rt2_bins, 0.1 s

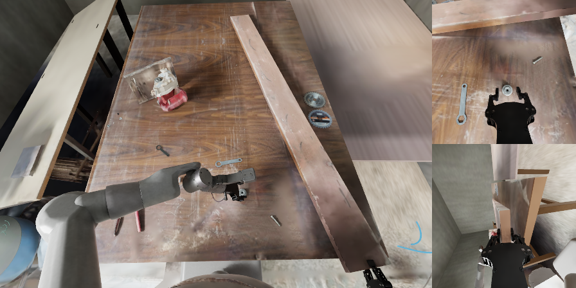R 111 -495 73, 98 6 -20, -20 -2 -98, 28. L 372 -84 55, 11 -63 -77, -99 -17 0, 51. Camera 148 0 854, 48 3 -88, 1 -100 -2

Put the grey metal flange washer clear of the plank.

0 128 128 128 128 128 128 255 128 128 131 128 128 128 70
